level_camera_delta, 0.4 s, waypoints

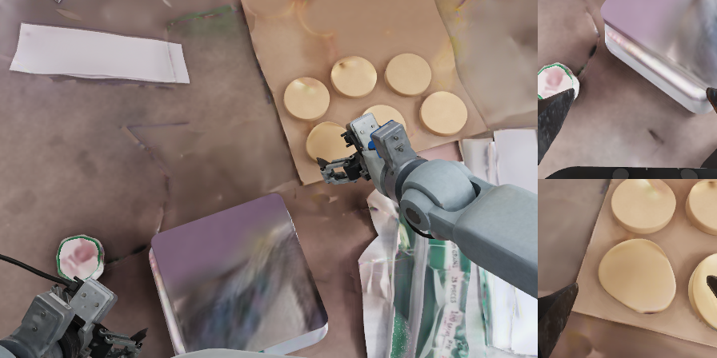R 126 1119 411, -35 77 53, 84 0 55, 101. L -213 983 113, 27 88 39, 82 0 -57, 101. Camera 1192, 0 96 30, 100 0 0

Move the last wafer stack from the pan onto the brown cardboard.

R515450471500499501501 L500500500500500500501
